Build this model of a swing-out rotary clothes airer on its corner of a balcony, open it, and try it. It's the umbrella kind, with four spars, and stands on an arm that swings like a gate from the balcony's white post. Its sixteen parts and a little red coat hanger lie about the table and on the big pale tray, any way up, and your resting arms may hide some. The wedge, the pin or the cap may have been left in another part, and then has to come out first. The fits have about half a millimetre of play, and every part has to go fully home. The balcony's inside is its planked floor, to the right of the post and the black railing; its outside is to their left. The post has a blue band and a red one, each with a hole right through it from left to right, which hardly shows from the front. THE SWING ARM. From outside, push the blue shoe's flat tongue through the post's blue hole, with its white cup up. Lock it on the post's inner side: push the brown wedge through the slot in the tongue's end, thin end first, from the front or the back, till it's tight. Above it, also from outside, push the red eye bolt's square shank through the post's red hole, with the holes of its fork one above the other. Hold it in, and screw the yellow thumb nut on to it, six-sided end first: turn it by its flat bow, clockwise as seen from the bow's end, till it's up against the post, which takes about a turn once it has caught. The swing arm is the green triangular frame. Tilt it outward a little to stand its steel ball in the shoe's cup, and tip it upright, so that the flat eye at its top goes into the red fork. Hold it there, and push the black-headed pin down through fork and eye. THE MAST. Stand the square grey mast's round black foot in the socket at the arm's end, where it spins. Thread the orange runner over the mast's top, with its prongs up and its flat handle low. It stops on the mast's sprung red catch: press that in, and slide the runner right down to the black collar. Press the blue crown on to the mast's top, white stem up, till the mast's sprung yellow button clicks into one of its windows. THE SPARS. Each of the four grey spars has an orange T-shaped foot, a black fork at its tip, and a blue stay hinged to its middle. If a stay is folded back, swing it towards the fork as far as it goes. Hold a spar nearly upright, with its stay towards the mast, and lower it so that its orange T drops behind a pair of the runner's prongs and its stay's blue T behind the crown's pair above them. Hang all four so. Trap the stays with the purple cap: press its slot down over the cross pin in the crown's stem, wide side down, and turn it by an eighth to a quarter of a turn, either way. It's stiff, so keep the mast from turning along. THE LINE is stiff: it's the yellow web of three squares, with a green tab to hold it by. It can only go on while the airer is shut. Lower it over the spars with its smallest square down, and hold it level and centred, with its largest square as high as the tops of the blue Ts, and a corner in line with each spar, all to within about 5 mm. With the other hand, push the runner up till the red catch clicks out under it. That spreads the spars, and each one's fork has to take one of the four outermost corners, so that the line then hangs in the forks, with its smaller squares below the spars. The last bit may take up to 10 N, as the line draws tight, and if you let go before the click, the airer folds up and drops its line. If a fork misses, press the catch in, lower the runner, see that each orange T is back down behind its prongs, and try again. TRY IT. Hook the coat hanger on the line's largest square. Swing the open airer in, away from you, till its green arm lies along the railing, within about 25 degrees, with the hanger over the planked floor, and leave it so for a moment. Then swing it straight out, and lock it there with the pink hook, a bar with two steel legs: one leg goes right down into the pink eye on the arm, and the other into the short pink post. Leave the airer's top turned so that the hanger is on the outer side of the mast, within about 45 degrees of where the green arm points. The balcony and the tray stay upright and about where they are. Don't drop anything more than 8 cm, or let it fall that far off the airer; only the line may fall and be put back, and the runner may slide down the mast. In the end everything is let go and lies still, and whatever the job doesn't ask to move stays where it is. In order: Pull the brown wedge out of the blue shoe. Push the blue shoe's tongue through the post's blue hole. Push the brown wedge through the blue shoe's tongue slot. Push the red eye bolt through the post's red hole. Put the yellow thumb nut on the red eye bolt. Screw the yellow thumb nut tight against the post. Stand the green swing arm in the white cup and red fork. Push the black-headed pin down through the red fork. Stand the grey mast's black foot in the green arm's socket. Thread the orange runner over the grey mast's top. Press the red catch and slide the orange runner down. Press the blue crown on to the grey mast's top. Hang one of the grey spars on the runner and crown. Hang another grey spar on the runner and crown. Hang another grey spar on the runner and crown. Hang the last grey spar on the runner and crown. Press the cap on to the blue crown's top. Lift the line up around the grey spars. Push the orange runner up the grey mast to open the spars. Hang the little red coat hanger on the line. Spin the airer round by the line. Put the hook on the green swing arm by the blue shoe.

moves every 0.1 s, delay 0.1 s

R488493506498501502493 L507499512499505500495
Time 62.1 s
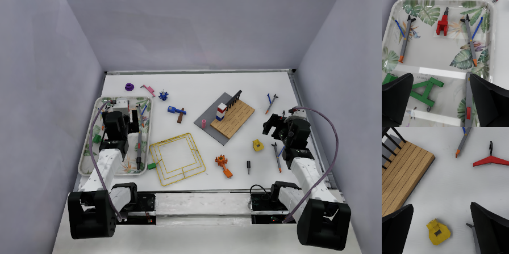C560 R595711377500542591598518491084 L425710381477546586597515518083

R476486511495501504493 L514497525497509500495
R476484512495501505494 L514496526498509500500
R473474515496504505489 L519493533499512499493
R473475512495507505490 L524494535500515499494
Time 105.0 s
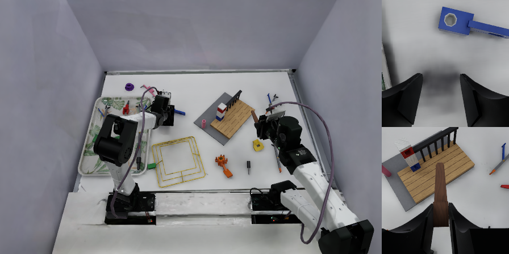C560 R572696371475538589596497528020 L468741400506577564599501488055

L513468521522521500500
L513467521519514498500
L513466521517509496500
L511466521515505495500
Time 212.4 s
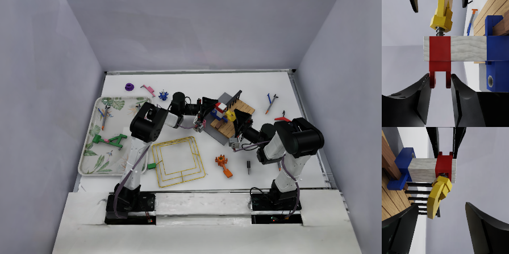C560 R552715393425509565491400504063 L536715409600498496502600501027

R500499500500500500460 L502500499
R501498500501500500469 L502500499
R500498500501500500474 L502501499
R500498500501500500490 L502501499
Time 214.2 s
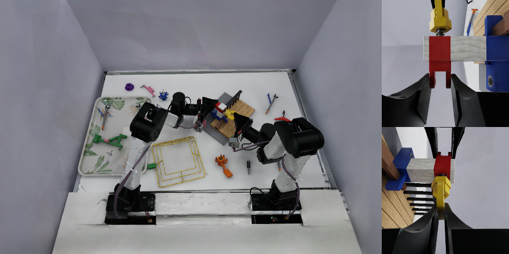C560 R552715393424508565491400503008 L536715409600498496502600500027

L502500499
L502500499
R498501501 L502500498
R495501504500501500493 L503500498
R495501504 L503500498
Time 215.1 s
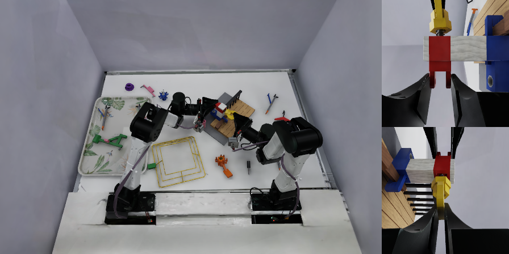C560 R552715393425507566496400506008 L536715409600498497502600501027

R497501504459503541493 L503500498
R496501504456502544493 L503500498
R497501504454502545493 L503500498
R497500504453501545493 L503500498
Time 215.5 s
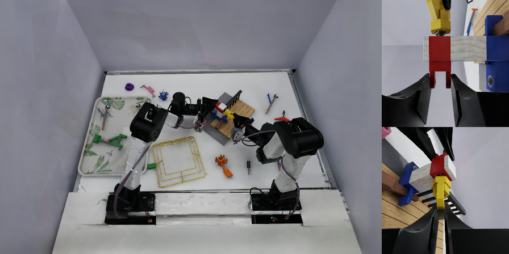C560 R551716393426503567531413538008 L536715409600498497502600501027

R497499504452500545493 L503500498
R496499503452499544493 L503500498
R496499503451498544493 L503500498
R496499503463498532493 L503500498
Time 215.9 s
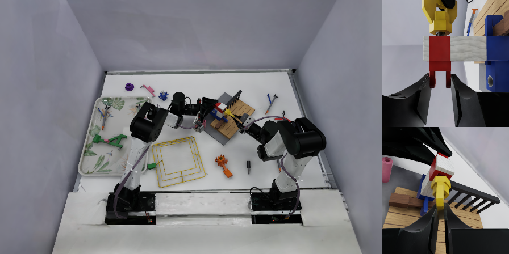C560 R551717393426501567560455566008 L536715409600498497502600501027

R496499503475498520493 L503500498
R497499502486499510493 L503500498
R498499503492499505493 L503500498
R499499504495499502493 L503500498
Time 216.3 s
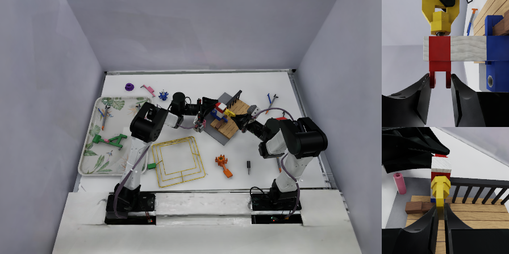C560 R550717393426500567566484573008 L536715409600498497502600501027

R499499503496499501493 L503500498
R499499503 L503500498
R499499503 L503500498
R499499503 L503500498
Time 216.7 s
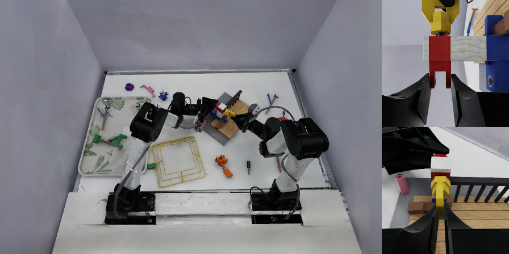C560 R550717393425502567566489574008 L536715409600498497502600501027

R499500503 L503500498
R499499503 L503500498
R499499503 L503500498
R499499503 L503500498
R499499503488500511493 L503500498
R500498503475499522493 L503500498
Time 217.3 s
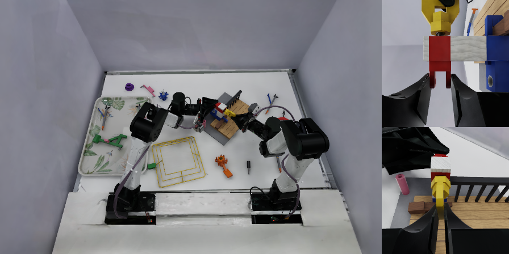C560 R550717393425502566566490575008 L536715409600498497502600501027

R500498503465499532493 L503500498
R499499502459499537493 L503500498
R499499501457500539493 L503500498
R499499502456501540493 L503500498
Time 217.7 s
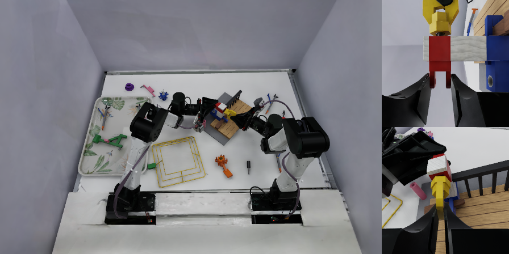C560 R550717393424503565562533571008 L536715409600498497502600501027

R499499501456501540493 L503500498
R499500501456501541493 L503500498
R499500501455501540493 L503500498
R499499501454501539493 L503500498
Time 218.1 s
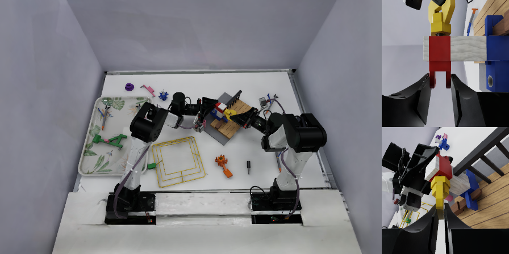C560 R549716392423502564540580545008 L536715409600498497502600501027

R499499501454501538493 L503500498
R499499501453501538493 L503500498
R499500501453501537493 L503500498
R499500501452501537493 L503500498
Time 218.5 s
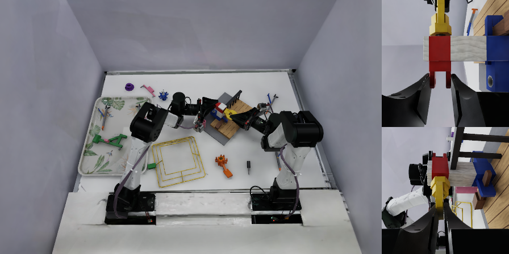C560 R549716392423504564507600502008 L536715409600498497502600500027

R499500501466501527493 L503500498
R499500501478501517493 L503500498
R499500501490501508493 L503500498
R499500500496501504493 L503500498
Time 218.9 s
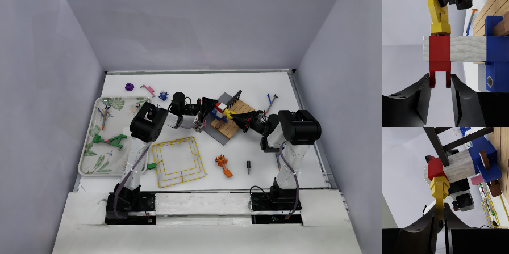C560 R549715392422506563482593469008 L536715409600498497502600499027

L503500498
L503500498
L503500498
L503500498
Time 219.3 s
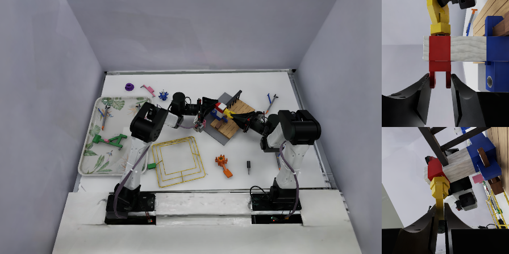C560 R549715392422506563479591465008 L536715409600498497502600499027

L503500498
L503500498
L503500498
L503500498
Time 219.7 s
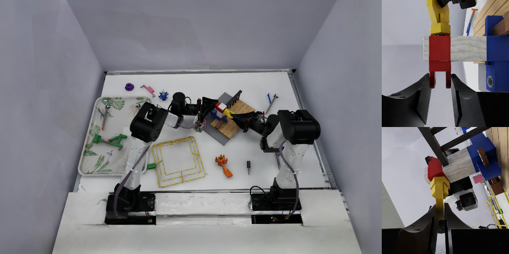C560 R549715392422505563479591466008 L536715409600498497502600500027

L503500498
R499500500501500499540 L503500498
R499500500501500499540 L503500498
R500500500501500499540 L503500498
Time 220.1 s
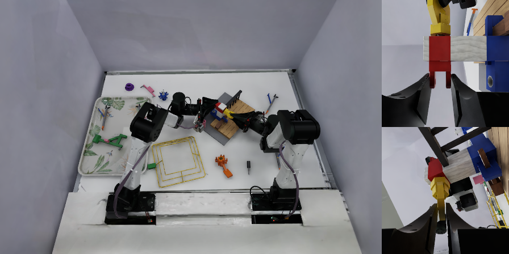C560 R548715392423505563479592466028 L536715409600498497502600500027

R503500500501500499531 L503500498
R504500500500500500528 L503500498
R504500499500499500517 L503500498
R503500499 L503500498
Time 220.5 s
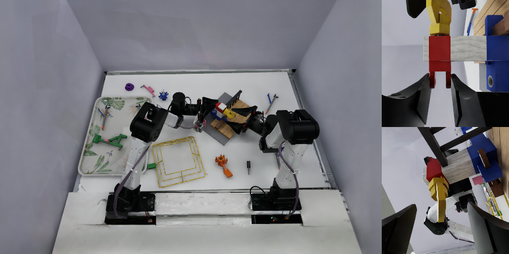C560 R547715392423505563479592467075 L536715409600498497502600501027

R502500499 L503500498
L503500498
L503500498
R500498499513500491500 L503500498
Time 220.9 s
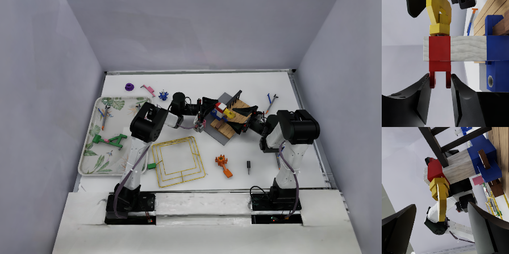C560 R548715392423505564479592467075 L536715409600498497502600501027

R500496499526501481500 L503500498
R501497500537501472500 L503500498
R501495500544501468500 L503500498
R501493501548501465500 L503500498
